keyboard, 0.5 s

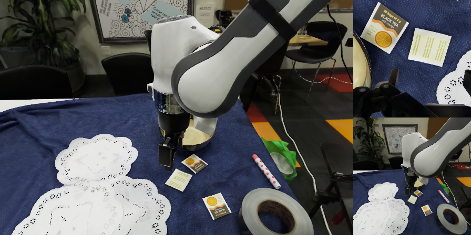R -13 394 381, -2 100 0, -30 -1 -96, 83. Camera 479, -1 56 83, 100 2 0

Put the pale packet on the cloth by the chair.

> f1 x1
